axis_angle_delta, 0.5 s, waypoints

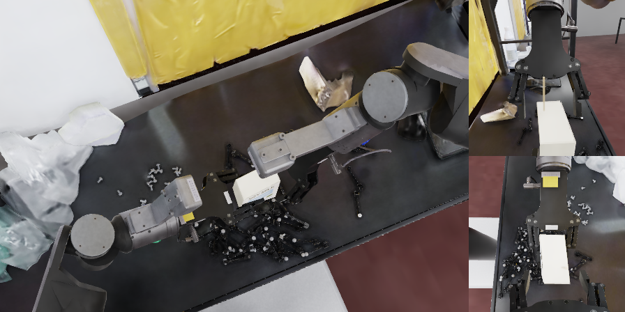R 315 -91 187, 2 53 -85, 100 1 3, 70. L 315 -50 135, 2 -94 -34, -100 -1 -4, 39. Camera 170 34 965, 24 -10 -97, -37 -93 0

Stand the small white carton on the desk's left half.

right position: 5.8 -9.3 -2.7; rotation: -0.77 0.09 -0.63 7.1; gripper: 7.0
left position: 1.2 9.2 -1.4; rotation: 0.00 0.00 1.00 18.0; gripper: 3.4
